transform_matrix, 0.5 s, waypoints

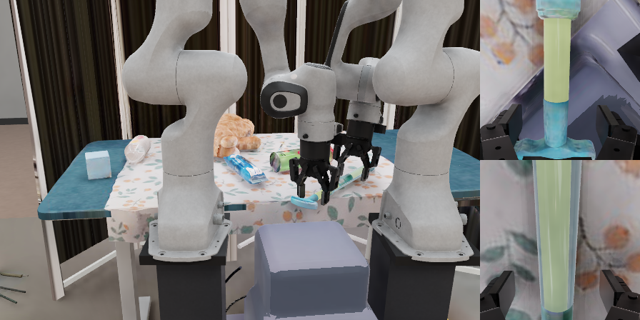R 320 -183 23, -20 16 -97, -63 -78 0, 65. L 149 -45 25, 0 0 -100, -62 -78 0, 58. Camera -906 119 458, 95 2 -30, 2 -100 -1
right matrix: 0.752 -0.627 -0.202 0.320 -0.606 -0.779 0.162 -0.183 -0.259 0.001 -0.966 0.023; gripper: 0.065
left matrix: 0.781 -0.625 -0.001 0.149 -0.625 -0.781 -0.002 -0.045 0.001 0.002 -1.000 0.025; gripper: 0.058

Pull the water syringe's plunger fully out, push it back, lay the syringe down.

right matrix: 0.751 -0.627 -0.207 0.320 -0.605 -0.779 0.163 -0.183 -0.263 0.003 -0.965 0.023; gripper: 0.025
left matrix: 0.779 -0.627 -0.002 0.149 -0.627 -0.779 0.002 -0.044 -0.003 0.000 -1.000 0.024; gripper: 0.018
